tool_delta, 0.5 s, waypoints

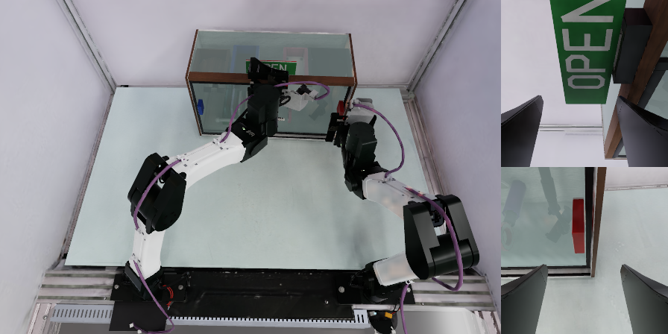R 261 771 600, 8 17 98, 100 0 -8, 68. L 1 629 670, 7 -1 100, 1 100 1, 69. Camera 955, -2 86 51, 100 2 0

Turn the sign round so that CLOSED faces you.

R500500500500500500501 L499502520499499501501
